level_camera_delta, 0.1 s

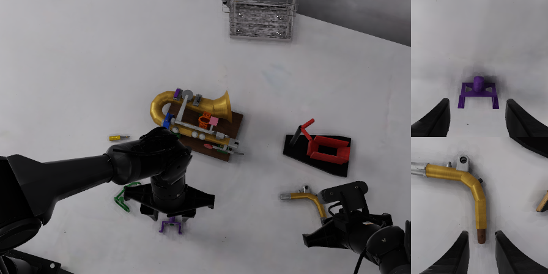R 248 857 138, -12 93 36, 97 4 24, 21. L -68 846 151, -3 97 -25, 100 0 -10, 49. Camera 899, 0 94 34, 100 0 0

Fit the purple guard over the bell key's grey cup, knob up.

R500500500500500500501 L501507503500500500480
